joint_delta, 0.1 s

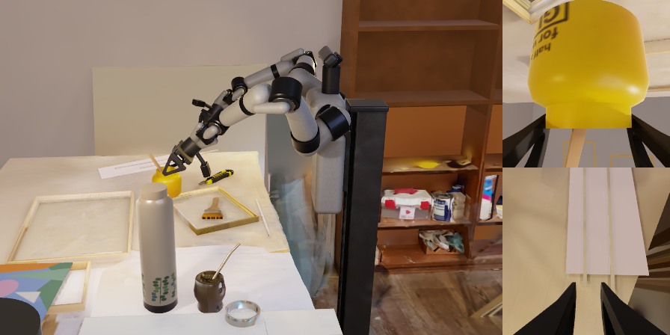R joints -34 96 -38 -106 66 19 -31, 507 -402 108, 58 35 -73, 52 -86 0, 20. L joints 28 146 61 -134 -23 -2 -39, 567 131 144, 72 0 -69, 2 100 2, 65. Torso joints 634. Base. Camera 288 1939 810, 0 -94 -34, -100 0 0

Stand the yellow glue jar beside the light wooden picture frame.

R500500500500500500500502 L521521538518503486508481 B500500500
